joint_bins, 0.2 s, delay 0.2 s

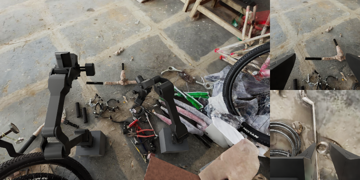R joints 26 139 73 -20 -2 -30, 347 -93 47, 4 6 -100, 83 -55 0, 18. L joints 0 69 74 -44 -1 0, 350 269 486, 77 1 -63, 0 -100 -1, 86. Camera -132 -4 1119, 46 -3 -89, -5 -100 1

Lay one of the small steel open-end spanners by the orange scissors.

109 133 141 114 126 26 13 128 128 128 128 128 128 255
